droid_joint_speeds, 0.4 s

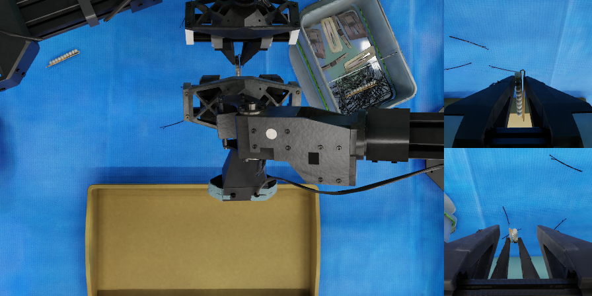R joints -3 18 4 -21 66 -85, 91 -33 119, 34 3 -94, -2 100 3, 31. L joints 23 44 -36 -19 91 -66, 142 -37 102, -35 0 -94, 1 -100 0, 7. Camera 3 0 699, 0 -2 -100, 0 -100 2

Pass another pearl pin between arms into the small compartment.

[0.00, 0.00, 0.00, 0.01, 0.00, 0.00, 1.00, 0.01, -0.01, 0.02, 0.00, -0.02, 0.00, 1.00]
